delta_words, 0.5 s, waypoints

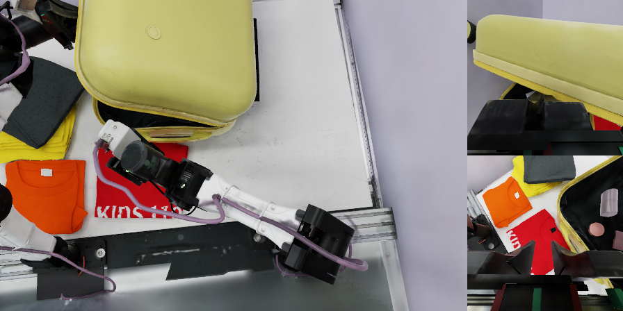R -247 714 136, -76 52 38, 50 10 86, 36. L -291 572 418, 90 -4 43, 43 -5 -90, 0. Camera 885, 0 98 20, 100 0 0

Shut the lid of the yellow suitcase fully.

R right 60 up 10 tipnear 2 cw 5 tipleft 12 close 18 L left 40 down 40 near 10 tipaway 3 ccw 5 tipleft 3
